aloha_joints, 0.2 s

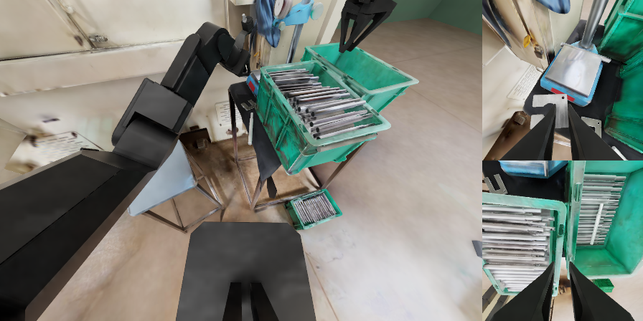R joints -116 34 117 -77 -115 -15 86, 637 -232 207, -4 -2 -100, 37 -93 0, 22. L joints 58 -7 -32 64 40 -17 -67, 754 15 87, 51 -51 -70, -71 -70 -1, 17. Torso joints 160. Base. Camera 219 29 352, 50 0 -86, 1 -100 1
[1.005, -0.129, -0.559, 1.115, 0.699, -0.302, -1.174, 0.17, -2.026, 0.596, 2.045, -1.341, -2.008, -0.258, 1.506, 0.22, 0.160, 0.000, 0.000, 0.000]

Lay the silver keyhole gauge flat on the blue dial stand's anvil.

[1.060, -0.116, -0.573, 1.006, 0.727, -0.407, -1.139, 0.00, -2.032, 0.565, 2.045, -1.397, -2.032, -0.338, 1.486, 0.22, 0.160, 0.000, 0.000, 0.000]
